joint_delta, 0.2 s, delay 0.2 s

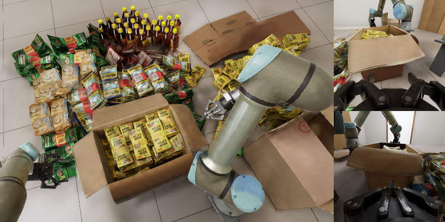R joints 29 -55 115 -86 -61 14, 363 -362 232, 6 92 -38, 100 -6 0, 0. L joints 104 -50 99 -92 -135 -32, 458 305 240, -35 -81 -48, -92 40 -1, 88. Camera 89 12 1247, 36 -21 -91, -51 -86 0

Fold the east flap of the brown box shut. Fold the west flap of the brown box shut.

R500500500500500500499 L501506500500497497496
